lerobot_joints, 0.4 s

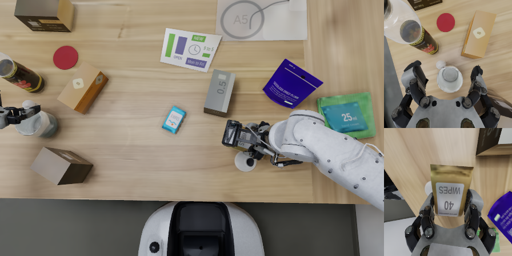R joints -10 -42 -8 -94 -23 -23 51, 408 -150 67, 6 33 -94, 97 -25 -3, 72. L joints 15 -13 3 -73 8 -17 -21, 509 527 153, 64 -14 -76, -27 -96 -5, 107. Camera 314 -8 866, 17 4 -98, 1 -100 -4
{"right_j1.pos": -10.1, "right_j2.pos": -41.6, "right_j3.pos": -7.9, "right_j4.pos": -94.2, "right_j5.pos": -22.8, "right_j6.pos": -23.3, "right_j7.pos": 51.5, "right_grip.pos": 60, "left_j1.pos": 14.5, "left_j2.pos": -13.4, "left_j3.pos": 2.9, "left_j4.pos": -73.5, "left_j5.pos": 7.9, "left_j6.pos": -17.2, "left_j7.pos": -21.2, "left_grip.pos": 89}

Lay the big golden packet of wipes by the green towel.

{"right_j1.pos": -11.2, "right_j2.pos": -38.8, "right_j3.pos": -8.0, "right_j4.pos": -89.6, "right_j5.pos": -22.1, "right_j6.pos": -20.9, "right_j7.pos": 51.0, "right_grip.pos": 39, "left_j1.pos": 14.5, "left_j2.pos": -13.4, "left_j3.pos": 2.9, "left_j4.pos": -73.5, "left_j5.pos": 7.9, "left_j6.pos": -17.2, "left_j7.pos": -21.2, "left_grip.pos": 90}
